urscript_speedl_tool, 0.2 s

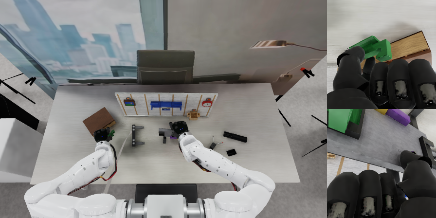R 34 1085 408, -49 87 7, -11 2 -99, 12, tips -12 -137 189, -5 -154 187, -19 -118 105, -9 -115 98, 5 -116 88. L -358 1173 419, 32 88 36, -67 -6 74, 9, tips -11 147 195, -8 159 187, -13 122 113, 1 121 103, 13 122 90. Camera 1233, -1 89 45, 100 2 0

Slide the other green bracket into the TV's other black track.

speedl(in_tool([0.000, 0.000, 0.000, 0.00, 0.00, 0.00]), a=5) # right
rq_move(255) # right
set_thumb([0.000, 0.000, 0.000]) # right
set_index([0.000, 0.000, 0.000]) # right
set_middle([0.000, 0.000, 0.000]) # right
set_ring([0.000, 0.000, 0.000]) # right
set_little([0.000, 0.000, 0.000]) # right
speedl(in_tool([-0.043, -0.051, 0.009, -0.15, 0.14, 0.58]), a=5) # left
rq_move(255) # left
set_thumb([0.000, 0.000, 0.000]) # left
set_index([0.000, 0.000, 0.000]) # left
set_middle([0.000, 0.000, 0.000]) # left
set_ring([0.000, 0.000, 0.000]) # left
set_little([0.000, 0.000, 0.000]) # left
